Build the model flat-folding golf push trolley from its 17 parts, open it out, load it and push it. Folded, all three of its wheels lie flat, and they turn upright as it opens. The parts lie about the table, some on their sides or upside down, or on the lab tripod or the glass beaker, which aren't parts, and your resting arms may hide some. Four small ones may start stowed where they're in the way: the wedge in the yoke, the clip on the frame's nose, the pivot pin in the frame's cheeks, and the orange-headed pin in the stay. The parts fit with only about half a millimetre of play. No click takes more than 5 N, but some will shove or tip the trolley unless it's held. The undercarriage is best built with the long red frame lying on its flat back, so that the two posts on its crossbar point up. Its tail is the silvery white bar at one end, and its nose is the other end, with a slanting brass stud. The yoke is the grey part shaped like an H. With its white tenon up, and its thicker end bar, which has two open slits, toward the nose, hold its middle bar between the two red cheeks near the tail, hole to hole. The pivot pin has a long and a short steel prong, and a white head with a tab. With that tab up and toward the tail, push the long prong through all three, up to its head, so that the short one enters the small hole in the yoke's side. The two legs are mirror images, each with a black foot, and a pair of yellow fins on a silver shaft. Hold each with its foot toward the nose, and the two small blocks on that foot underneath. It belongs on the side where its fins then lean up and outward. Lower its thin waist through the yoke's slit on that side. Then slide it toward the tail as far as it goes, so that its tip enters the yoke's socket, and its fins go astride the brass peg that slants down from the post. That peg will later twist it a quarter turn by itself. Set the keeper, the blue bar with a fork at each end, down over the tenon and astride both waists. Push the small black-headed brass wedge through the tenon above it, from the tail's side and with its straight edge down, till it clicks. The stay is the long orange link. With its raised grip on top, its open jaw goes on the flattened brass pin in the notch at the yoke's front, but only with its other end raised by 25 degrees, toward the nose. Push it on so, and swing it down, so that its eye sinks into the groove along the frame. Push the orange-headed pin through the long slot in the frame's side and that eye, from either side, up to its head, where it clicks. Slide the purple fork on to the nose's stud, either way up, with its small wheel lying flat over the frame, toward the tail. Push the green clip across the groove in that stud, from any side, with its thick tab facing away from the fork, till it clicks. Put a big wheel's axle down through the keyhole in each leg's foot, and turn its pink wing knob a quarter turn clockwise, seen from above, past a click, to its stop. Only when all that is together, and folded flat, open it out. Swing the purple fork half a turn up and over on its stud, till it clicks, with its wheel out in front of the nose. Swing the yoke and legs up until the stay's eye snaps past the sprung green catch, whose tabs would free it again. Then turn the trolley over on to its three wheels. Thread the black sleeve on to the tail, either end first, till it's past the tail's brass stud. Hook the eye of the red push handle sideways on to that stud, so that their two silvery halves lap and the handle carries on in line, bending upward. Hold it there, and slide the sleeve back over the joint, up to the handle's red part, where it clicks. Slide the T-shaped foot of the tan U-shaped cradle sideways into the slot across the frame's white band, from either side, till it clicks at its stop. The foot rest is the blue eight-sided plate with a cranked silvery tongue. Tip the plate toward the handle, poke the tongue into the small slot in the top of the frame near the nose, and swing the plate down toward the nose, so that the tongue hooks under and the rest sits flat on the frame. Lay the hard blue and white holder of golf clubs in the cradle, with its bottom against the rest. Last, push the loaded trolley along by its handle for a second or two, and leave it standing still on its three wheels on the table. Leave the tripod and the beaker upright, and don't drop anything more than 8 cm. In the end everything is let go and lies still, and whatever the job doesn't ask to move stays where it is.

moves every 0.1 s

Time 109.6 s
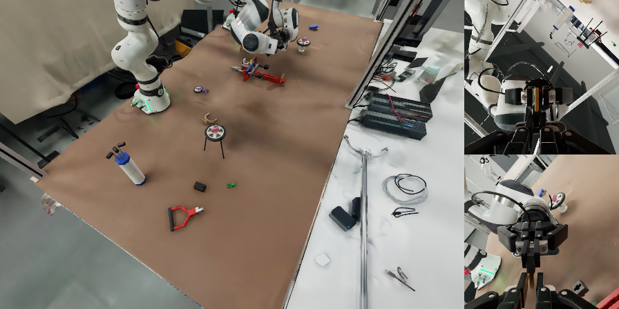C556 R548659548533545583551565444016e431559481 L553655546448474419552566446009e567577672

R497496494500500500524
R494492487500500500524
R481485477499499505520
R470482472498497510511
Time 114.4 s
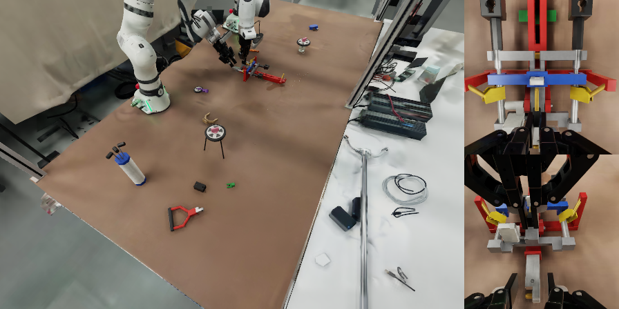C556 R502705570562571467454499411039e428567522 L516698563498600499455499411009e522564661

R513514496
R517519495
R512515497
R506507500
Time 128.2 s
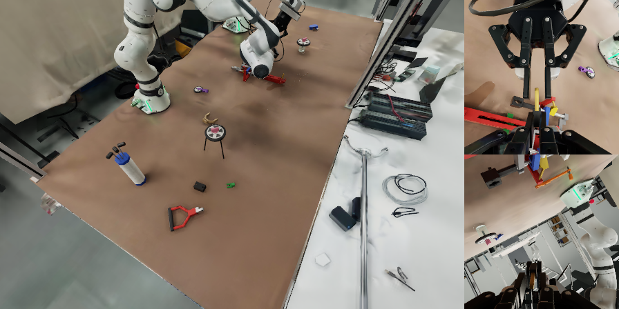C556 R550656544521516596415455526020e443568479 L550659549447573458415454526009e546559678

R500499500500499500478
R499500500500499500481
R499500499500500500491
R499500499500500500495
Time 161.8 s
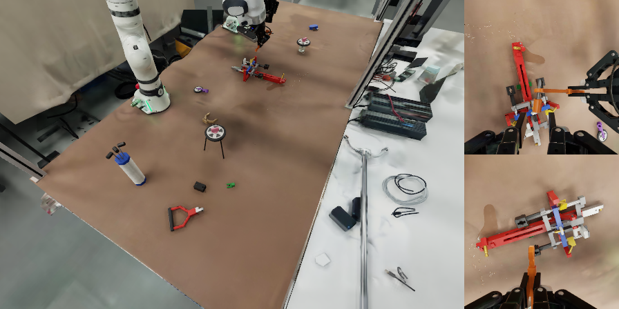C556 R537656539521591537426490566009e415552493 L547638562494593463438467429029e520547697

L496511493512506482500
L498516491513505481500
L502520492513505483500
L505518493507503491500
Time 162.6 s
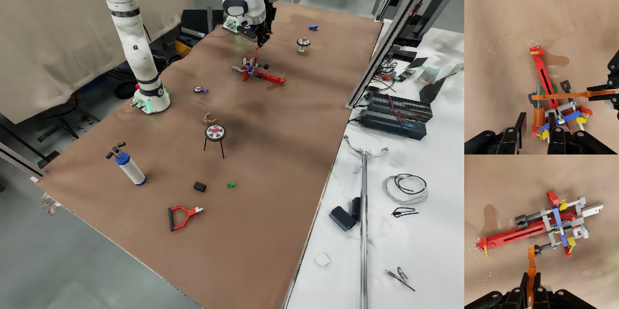C556 R537656539521591537426490567009e415552493 L547648559515597479427496431029e523550687

L500501498
L500501498
L500501498
L500501498
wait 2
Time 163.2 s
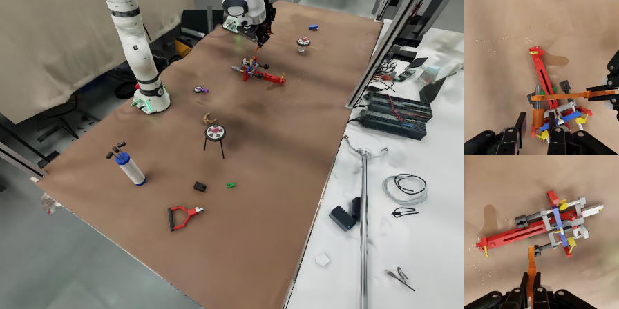C556 R537656539521591537426490567009e415552493 L547648558515597479427496431029e523550686

hold
hold
L500500499500500500471
L500500500500500500471
L500500500500500500473
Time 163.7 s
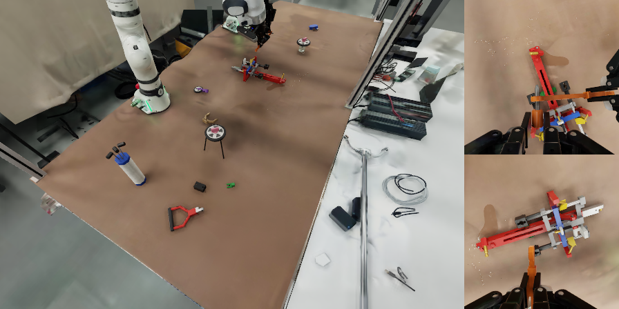C556 R537656539521591537426490567009e415552493 L547648558515597479427496431015e523550686

L500500500500500499483
L500500500500500500488
L500500500500499500488
L500500500500500500488
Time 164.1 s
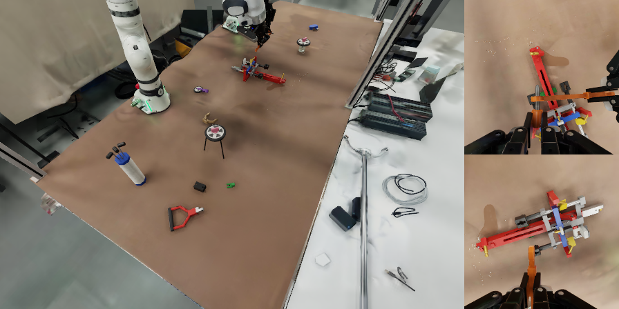C556 R537656539521591537426490567009e415552493 L547648558515597479428496431012e523550686

hold
hold
L497500504
L493500508
L491500510
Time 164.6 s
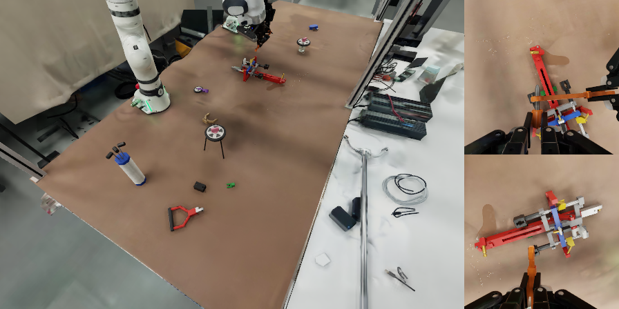C556 R537656540520591537426490566009e415552494 L546648559515597479427497431012e522550687

R501500497 L491499509
R502501496 L491500508
R502501496 L491501509
R503501496 L490501511
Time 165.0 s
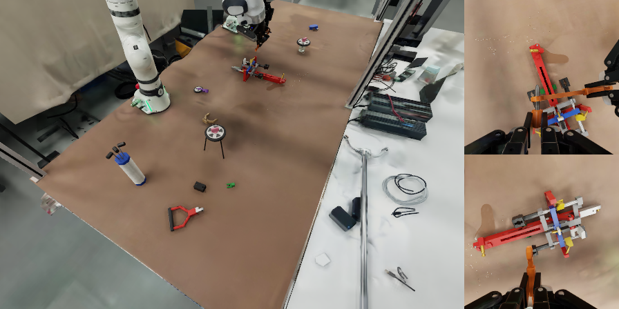C556 R536656540520591537425489566010e415552494 L545648561516596478427496431012e521549689

R503501495 L489501512
R504501494 L490501511
R505500492 L492501509
R505501491 L493501507
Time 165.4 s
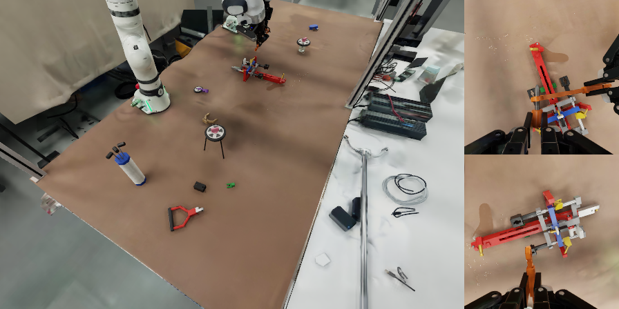C556 R536656541519591537425489565011e415552494 L544648562516596478427496431012e520549690

R505501492 L493501507
R505501492 L493501507
R505501492 L493501507
R505501492 L493501507
R505501492 L493501507
R505501492 L493501507
R505501492 L493501507
R505501492 L493501507
R505501492 L493501507
R505501492 L493501507
R505501492 L493502507
R505501492 L496501504
R505501492 L499501501
R505501492 L502501498
R504501494 L503501498
R502501497 L502502501
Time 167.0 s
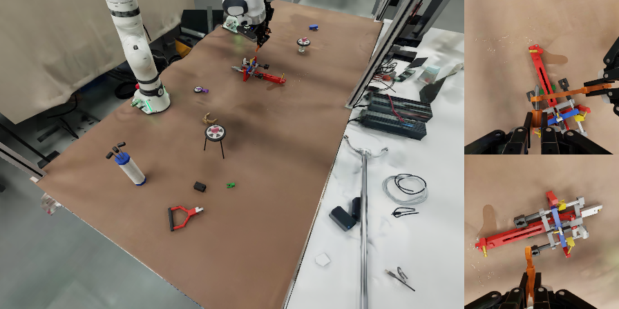C556 R537656539520591537426490566011e415552493 L545648560516596478427496431012e522550688

R501500499 L501501501503498502490
R501500499 L501500500504496503490
L503499498505495503490
L503499496504495503490
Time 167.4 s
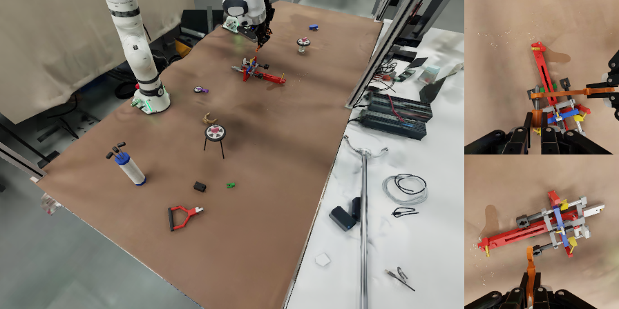C556 R538656538521591537426490567010e415552493 L546648559513598483431497427012e523551685

R498501502 L503499497504495503490
R498501502 L503498496504496504490
R498500502 L502498498503498502490
R499500502 L502498499
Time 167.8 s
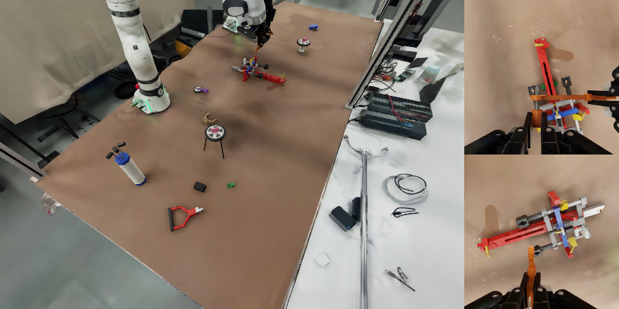C556 R537656538521591536426490567009e415552493 L547648558510599488435498424012e525552681

R499500502 L500499500
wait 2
L499499501
L497499503
L496500504
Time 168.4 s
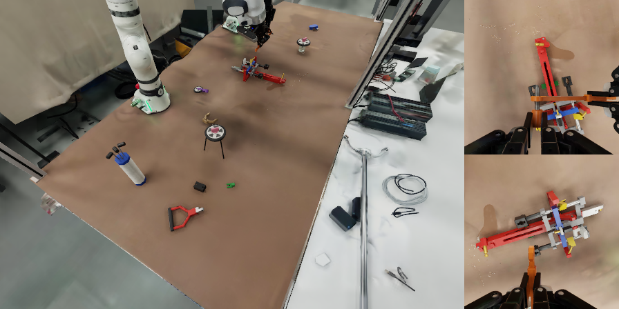C556 R537656539521591537426490566009e415552493 L546647558511599488435498424012e525552682

L496500504
R501500498 L495501504
R501500498 L493500505
L493500506
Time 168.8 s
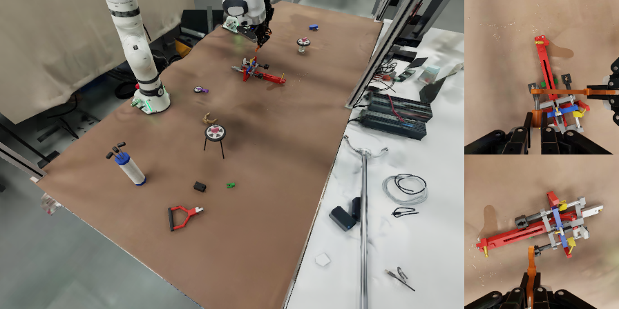C556 R537656539520591537426490567009e415552493 L545647559511599488435498424012e524551683

L494500506
L494500506
L494500506
L494501505
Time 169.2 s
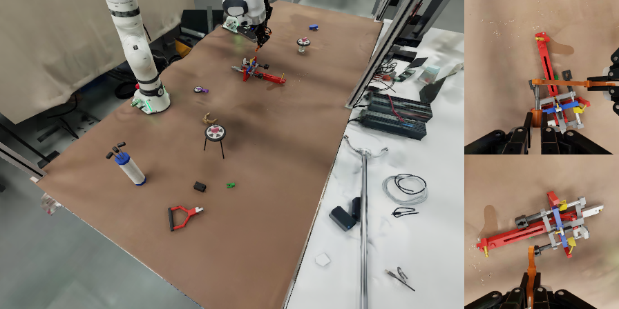C556 R537656539521591537426490567009e415552493 L543647562511599488435498424012e523551685

L494501505
L495501503
L497501501
hold
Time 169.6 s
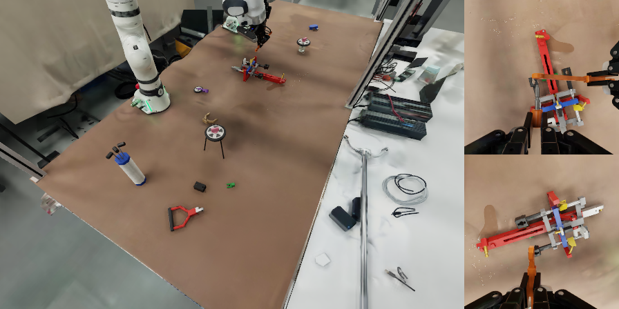C556 R537656539521591537426490567009e415552493 L541646562511599488435498424012e522550686

hold
hold
hold
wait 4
R501501500498495498490 L494500506
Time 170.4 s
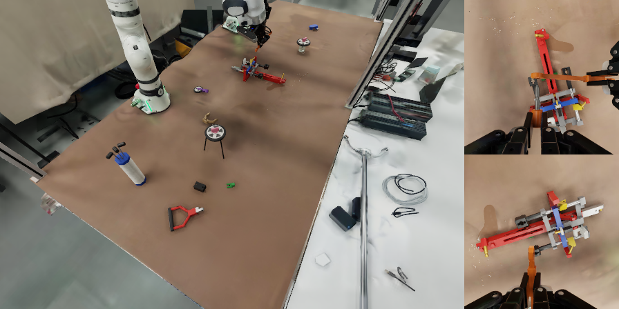C556 R537656539521591537425491565009e415552494 L541647563511599488435498424012e522550687

R501503500496490495490 L488499512
R503507501492480491490 L495516518498508512490
R502506501494485493490 L504518513497509514490
R503506501493483493490 L517530512495510519490
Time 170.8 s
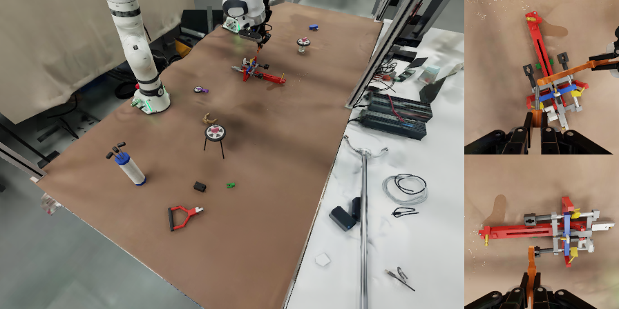C556 R538658540522592534411505546009e416552494 L541653568494599486429486431012e522549689

R502503499495486494490 L505519507496509513490
R503506500493481492490 L506525508494510519490
R502505500494485494490 L511521507494510515490
R502507501492481493490 L515531510492512521490
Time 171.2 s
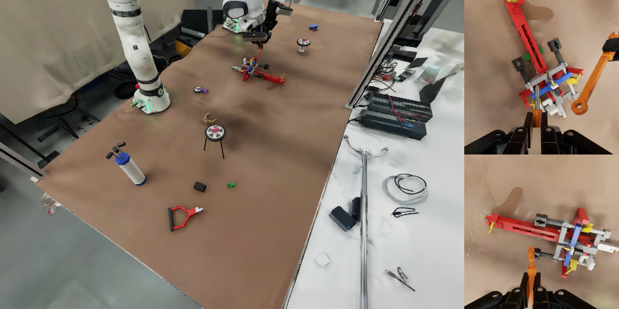C556 R539660540523592531404518520009e417553495 L545663572468593481426463444012e528551686

R502504499493485494490 L509522507494510516490
R504507500492481493490 L512528508491512521490
R502505499494484495490 L509518504492509515490
R503507501492480493490 L516531508488511523490
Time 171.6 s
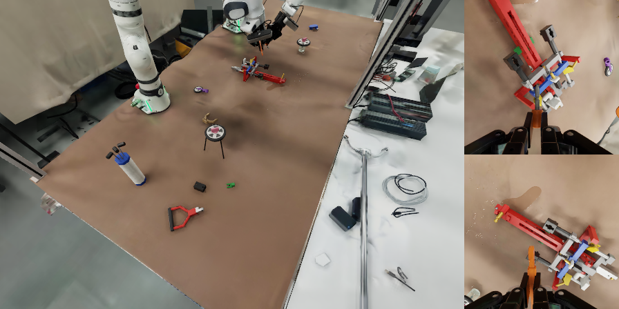C556 R539663541524593528404528491009e419553496 L550675576442578477432438461012e541558679

R504507501487469489490 L516535510485514525490
R504511502485465488490 L522541511483514530490
R504512501485465490490 L517525506490508517490
R505510499485465491490 L503502497497503506490
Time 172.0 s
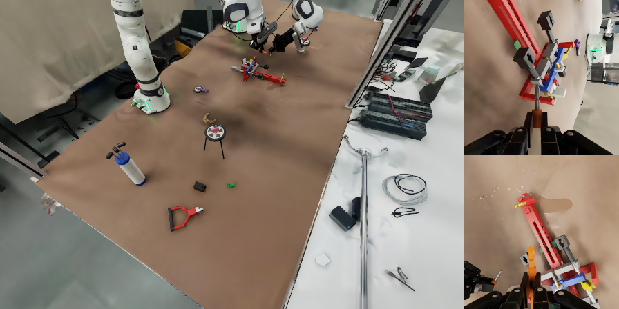C556 R540666542527594522425534444009e420554497 L557689580417551475452414483012e562574670

R506509500485464491490 L494492496
R506510501484464491490 L497497501
R505511501484465492490 L502503504
R505510502484465493490
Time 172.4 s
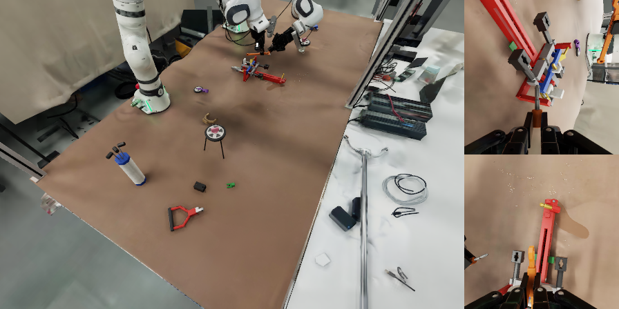C556 R542671543529595514478521405009e424556499 L556687579418552475451414484012e561573670

R505509501484464494490 L498498500
R506510500483464494490
R505511501483465495490
R505510501483465495490
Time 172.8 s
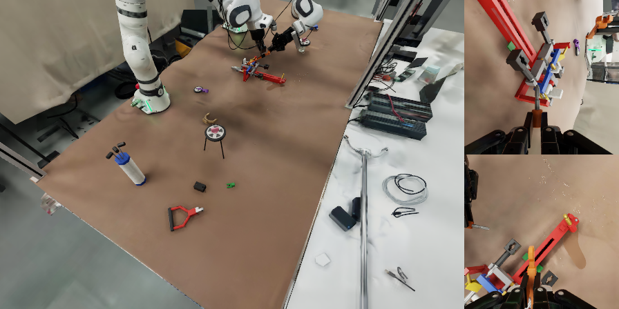C556 R544675544531595507534495406009e427558500 L556687579418552476451414484012e561573670

R506509501483464496490
R506510500483464497490
R505511501482465498490
R505510500481465498490
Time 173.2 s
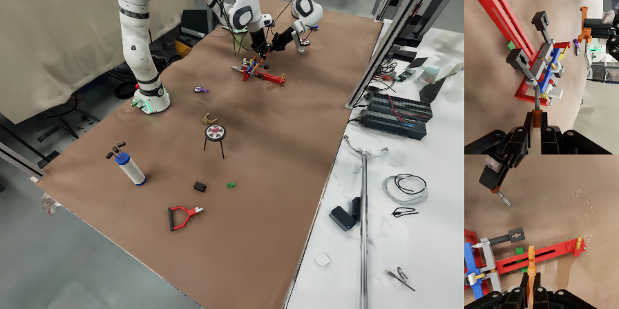C556 R545680545534594500577472443009e431560501 L556687579418552476451414484012e561573670

R505509501481465499490
R505509501482465500490
R505510500481465501490
R505510500481465501490
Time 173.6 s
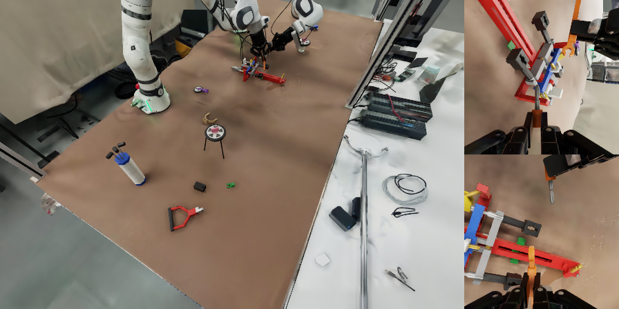C556 R546684546536593493593464501009e435563502 L556687579418552476451414484012e561573670

R504510501481465502490
R505510501481466503490
R505509499480466503490
R505509500480466503490
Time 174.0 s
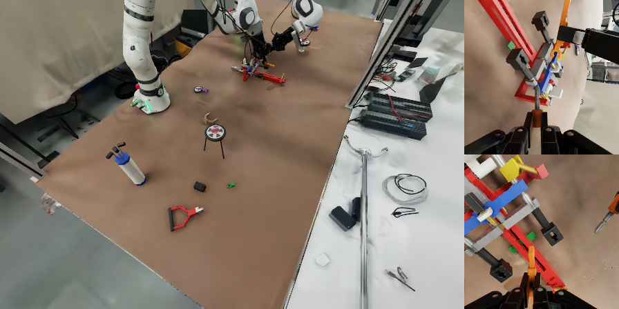C556 R547688547538592485578477558009e438566503 L556687579418552476451414484012e561573670

R503510500480466505490
R503510500480466505490
R498515503486476504490
R491522504492486502490
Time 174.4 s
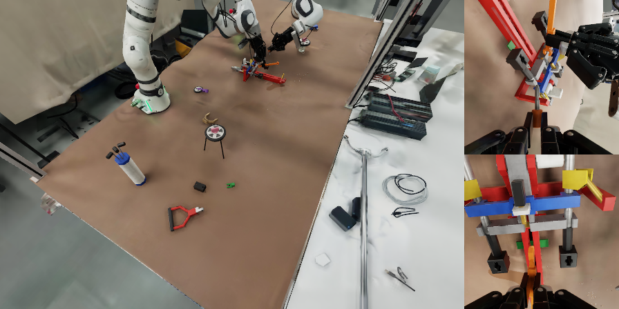C556 R546694548539590480547499588009e441569505 L556687579418552476451414484012e561573670

R492517503496494501490
R498506501
R503498498
R502499498
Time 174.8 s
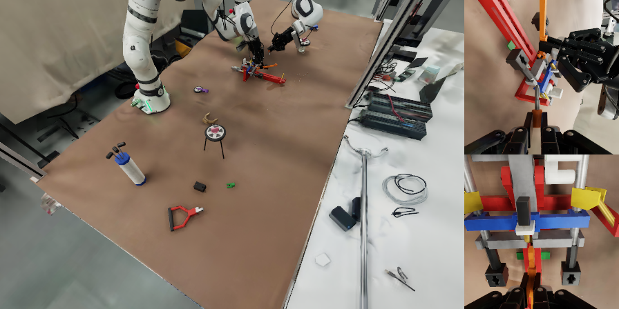C556 R545697549539590480544501590009e442570506 L556687579418552476451414484012e561573670

R501500498
R501500498
R501500498
hold
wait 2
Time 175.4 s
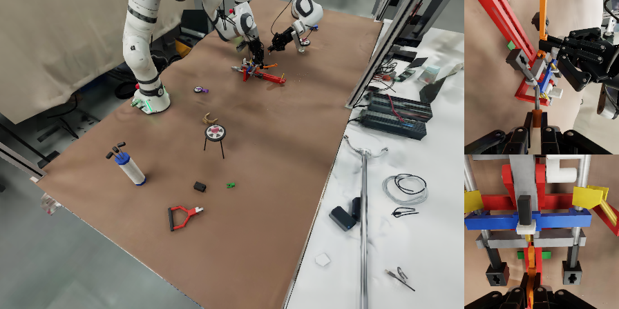C556 R545697549539590479544501590009e442570506 L556687579418552476451414484012e561573670

hold
R500500501
R499500501
hold
R498501501
R497501501
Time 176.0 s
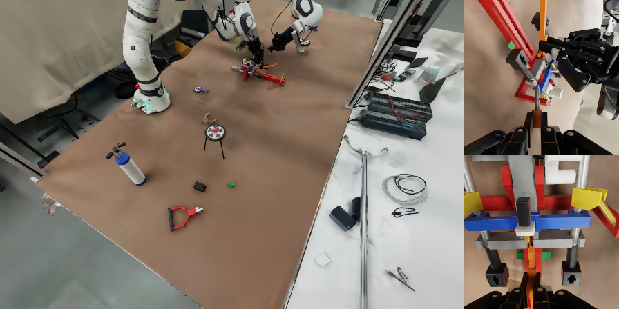C556 R544698549539590479544501590009e442570506 L556687579418552476451414484012e561573670

R497501502
R498501502
R498501500
R497501500
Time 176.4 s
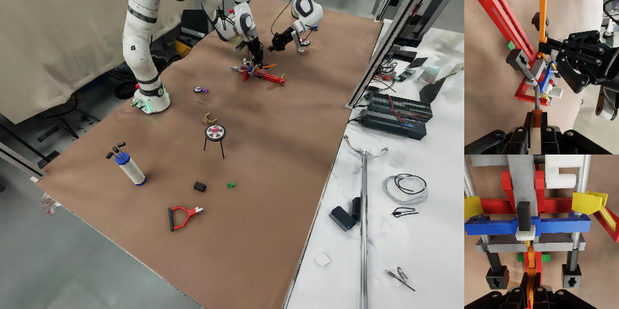C556 R544698549539590479545502590009e442570506 L556687579418552476451414484012e561573670

R498500500
R499499501
R497500502
R496502502
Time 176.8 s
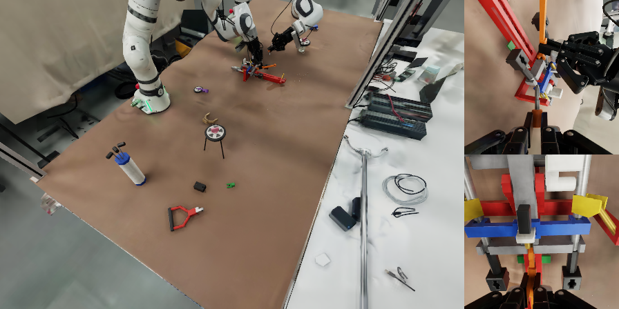C556 R543698550539590479544502590009e442570506 L556687579418552476451414484012e561573670

R495502502
R494502502
R493503503
R494503502
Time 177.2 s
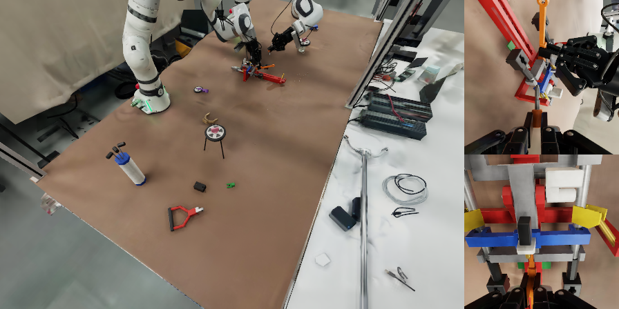C556 R541699551539590479545502590009e442570507 L556687579418552476451414484012e561573670

R497501501
hold
hold
hold
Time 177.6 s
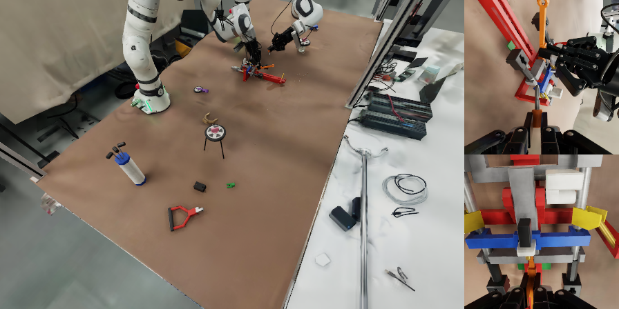C556 R541700551539590479544501590009e442570506 L556687579418552476451414484012e561573670

R499502500504500506490
R500503499506500511490
R501504499506500512490
R502503500504500509490
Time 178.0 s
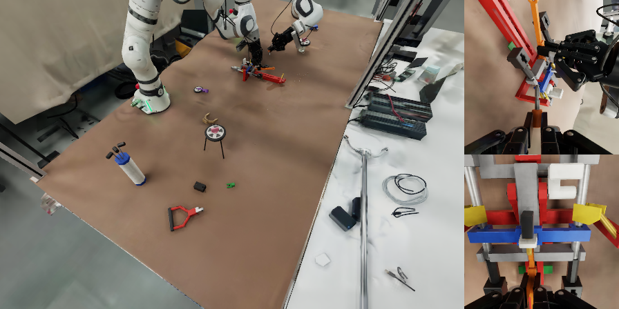C556 R541701550528595485545501589009e444571503 L556687579418552476451414484012e561573670

R500503502504500508490
R501502500504500508490
R501502499504500508490
R501502500504500508490
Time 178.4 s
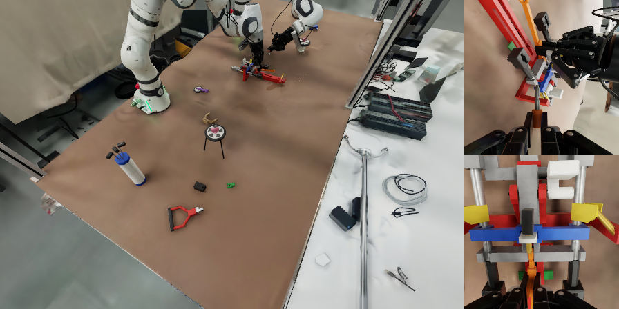C556 R541702550518598490545501589009e447573500 L556687579418552476451414484012e561573670

R501502501504500508490
R501502500504501508490
R501502501504500509490
R501502501505500509490
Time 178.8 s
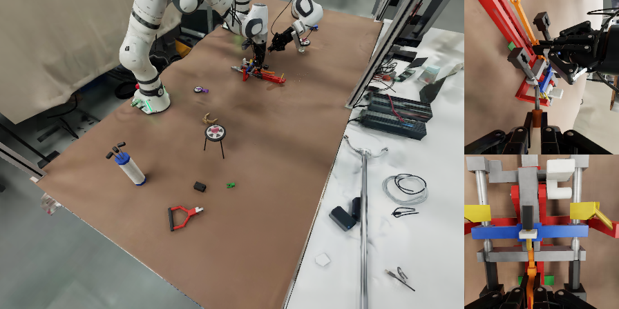C556 R541703550506600496546501589009e450576497 L556687579418552476451414484012e561573670

R502502501505500509490
R501502501505499508490
R501500501503499505490
hold
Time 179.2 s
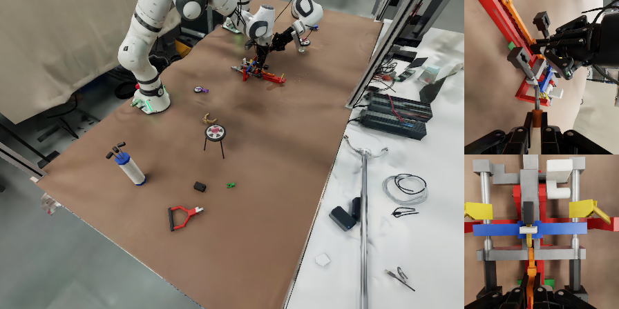C556 R541704550498600501545501589009e453579494 L556687579418552476451414484012e561573670

hold
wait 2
R500499500500501500490
R498499500499501499490
R498498501497501495490
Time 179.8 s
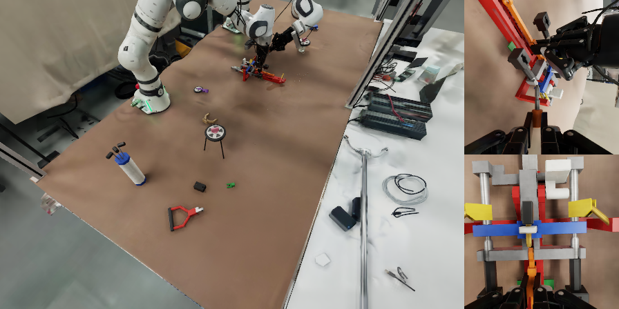C556 R541703550499600500546501589009e453579495 L556687579418552476451414484012e561573670

R499497501496500492490
R498497500495500491490
R499498498496501491490
R500498499496501491490
